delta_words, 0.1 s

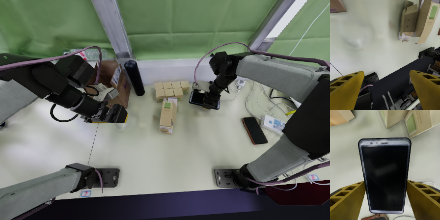R 213 483 303, -15 99 3, 28 2 96, 77. L -191 372 143, 40 91 -7, 90 -40 -13, 93. Camera 565, -1 89 45, 100 1 0

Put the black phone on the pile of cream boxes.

R right 1 up 55 near 7 tipaway 1 ccw 5 tipleft 1 close 6 L right 0 tipaway 0 open 1
